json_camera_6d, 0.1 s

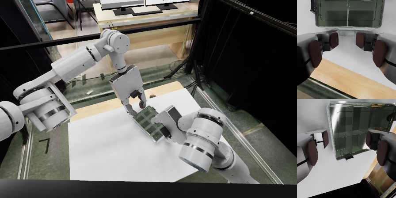R 65 162 762, -19 26 95, -58 -81 10, 101. L -58 72 862, 23 70 67, -72 59 -37, 43. Base. Head 0 50. Camera 737, 1 -64 -77
{"right": {"position": [0.065, 0.162, 0.762], "rotation": [-0.794, 0.525, -0.306, -0.576, -0.811, 0.103], "gripper": 0.101}, "left": {"position": [-0.058, 0.072, 0.862], "rotation": [0.654, 0.402, -0.641, -0.721, 0.589, -0.366], "gripper": 0.043}, "base": [0.000, 0.000, 0.000], "head": [0.000, 0.872]}

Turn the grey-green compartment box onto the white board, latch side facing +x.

{"right": {"position": [0.066, 0.162, 0.762], "rotation": [-0.794, 0.525, -0.306, -0.576, -0.811, 0.103], "gripper": 0.101}, "left": {"position": [-0.058, 0.072, 0.862], "rotation": [0.654, 0.401, -0.641, -0.720, 0.589, -0.366], "gripper": 0.038}, "base": [0.000, 0.000, 0.000], "head": [0.000, 0.870]}
